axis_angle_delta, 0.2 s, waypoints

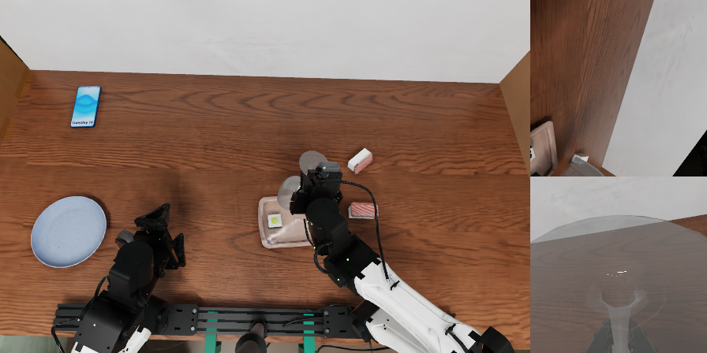R 311 -98 220, 94 16 -30, 9 -97 -22, 7. L 198 200 193, 86 -17 -48, 50 18 84, 89. Camera 1 0 919, 40 0 -92, 2 -100 1

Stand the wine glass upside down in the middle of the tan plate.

right position: -2.9 -0.5 -2.3; rotation: -0.95 -0.29 -0.09 12.0; gripper: 0.0
left position: -0.9 4.1 -0.5; rotation: -0.06 0.31 0.95 12.1; gripper: 8.3
